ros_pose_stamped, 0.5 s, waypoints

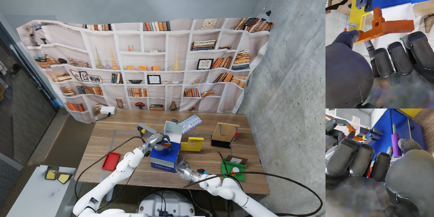R 381 -94 244, 87 -4 -49, -9 -99 -8, 13, tips -50 -145 235, -49 -167 234, -21 -135 138, -1 -137 134, 13 -143 127. L 494 -1 305, 5 -70 -71, 99 -4 10, 8, tips -58 156 213, -58 173 213, -33 154 123, -15 157 118, 1 164 112. Camera -62 9 1343, 64 3 -77, 4 -100 -1
right_pose: {position: {x: 0.3814, y: -0.0940, z: 0.2436}, orientation: {x: -0.861, y: 0.061, z: -0.504, w: 0.011}}
right_gripper: {position: 0.0134}
right_thumb: {thumb_x: -0.0499, thumb_y: -0.1448, thumb_z: 0.2346}
right_index: {index_x: -0.0487, index_y: -0.1669, index_z: 0.2340}
right_middle: {middle_x: -0.0207, middle_y: -0.1350, middle_z: 0.1382}
right_ring: {ring_x: -0.0007, ring_y: -0.1367, ring_z: 0.1338}
right_little: {little_x: 0.0134, little_y: -0.1428, little_z: 0.1271}
left_pose: {position: {x: 0.4943, y: -0.0011, z: 0.3046}, orientation: {x: 0.680, y: 0.626, z: -0.239, w: 0.296}}
left_gripper: {position: 0.0085}
left_thumb: {thumb_x: -0.0579, thumb_y: 0.1562, thumb_z: 0.2133}
left_index: {index_x: -0.0582, index_y: 0.1734, index_z: 0.2133}
left_middle: {middle_x: -0.0327, middle_y: 0.1540, middle_z: 0.1234}
left_ring: {ring_x: -0.0146, ring_y: 0.1573, ring_z: 0.1176}
left_little: {little_x: 0.0011, little_y: 0.1638, little_z: 0.1124}

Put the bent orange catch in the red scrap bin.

right_pose: {position: {x: 0.3813, y: -0.0940, z: 0.2438}, orientation: {x: -0.861, y: 0.062, z: -0.504, w: 0.010}}
right_gripper: {position: 0.0000}
left_pose: {position: {x: 0.4952, y: 0.1332, z: 0.2595}, orientation: {x: 0.531, y: 0.769, z: -0.238, w: 0.264}}
left_gripper: {position: 0.0000}
left_thumb: {thumb_x: -0.0577, thumb_y: 0.1563, thumb_z: 0.2132}
